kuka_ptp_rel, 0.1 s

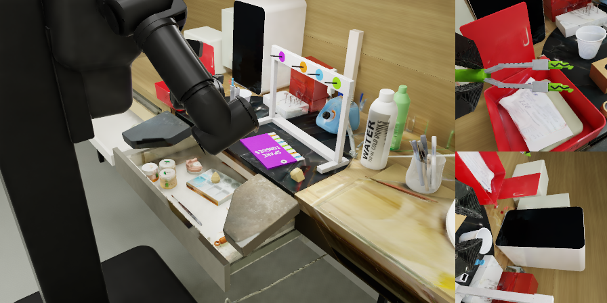R joints -16 -49 68 -138 -38 11 -42, 352 38 216, 79 57 -23, 58 -82 -4, 28. L joints -50 104 -75 -117 -16 -7 -17, 430 418 186, 62 -23 -75, -63 41 -65, 18. Camera -380 -1075 737, 49 70 -52, 81 -58 -1

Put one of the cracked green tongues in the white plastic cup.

R: PTP_REL {A1 -1.50, A2 -0.75, A3 -1.15, A4 -0.90, A5 -3.00, A6 1.47, A7 1.67}
R: GRIP(28.5)
L: PTP_REL {A1 0.27, A2 0.32, A3 -0.89, A4 -3.94, A5 1.99, A6 5.04, A7 2.08}
L: GRIP(0.0)
